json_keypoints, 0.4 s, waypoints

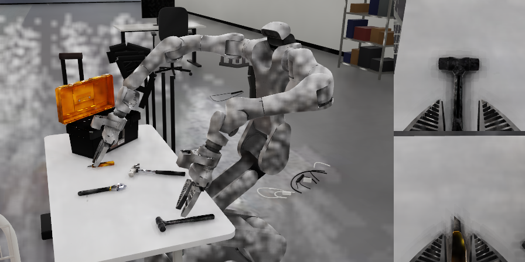R 456 -311 24, 47 -8 -88, -16 -99 0, 30. L 326 295 55, 44 -8 -90, -16 -99 1, 44. Base. Camera 910 1471 824, -45 -82 -34, -88 48 0
{"right": {"points": [399.4, -301.5, 129.4, 460.2, -285.6, 24.1, 452.4, -335.4, 24.2]}, "left": {"points": [273.9, 304.8, 162.8, 320.9, 263.4, 55.6, 331.5, 326.8, 55.0]}, "base": [0.0, 0.0, 0.000]}

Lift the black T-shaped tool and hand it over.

{"right": {"points": [399.4, -301.2, 129.2, 460.2, -284.9, 23.8, 452.3, -335.6, 23.9]}, "left": {"points": [272.7, 309.8, 125.8, 318.2, 267.6, 18.0, 330.5, 331.9, 18.0]}}
